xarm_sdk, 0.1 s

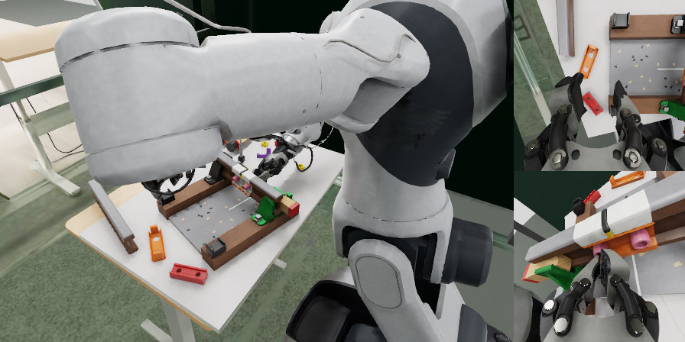R 305 20 89, 10 96 -28, 84 -23 -49, 0. L 392 286 216, 48 -13 -87, -25 -97 0, 37. Camera -114 660 698, 44 -67 -60, -83 -55 0
right.set_servo_cartesian([304.7, 20.0, 89.2, -119.2, -55.5, 18.9])
right.set_gripper_position(0)
left.set_servo_cartesian([391.9, 285.9, 216.4, -180.0, -30.1, -14.8])
left.set_gripper_position(259)

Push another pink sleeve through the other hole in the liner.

right.set_servo_cartesian([301.4, 1.7, 94.3, -119.0, -55.5, 18.7])
left.set_servo_cartesian([392.1, 286.1, 216.3, -180.0, -30.1, -14.8])
left.set_gripper_position(262)
